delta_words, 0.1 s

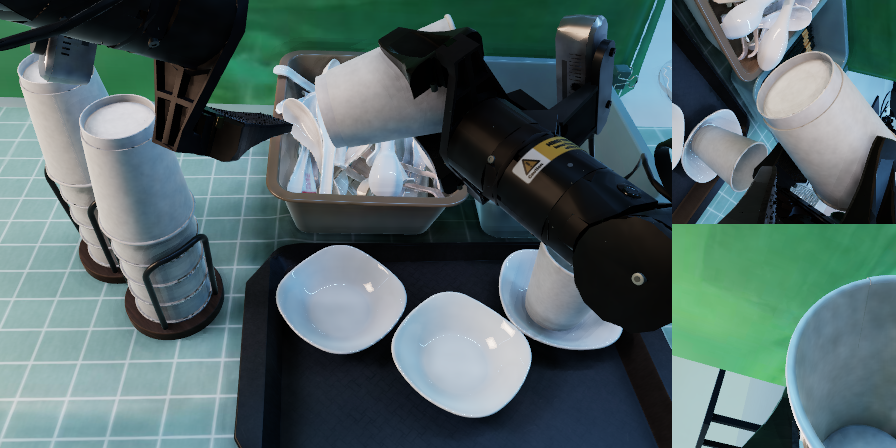R 68 249 373, -49 8 87, 34 93 10, 78. L -28 186 321, 53 59 61, 26 -80 54, 94. Camera 526, 2 74 67, 100 -2 0

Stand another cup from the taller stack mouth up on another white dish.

R left 22 down 42 near 9 tipaway 6 ccw 7 tipright 20 close 2 L left 31 down 14 near 14 tipaway 9 cw 8 tipleft 18 open 1
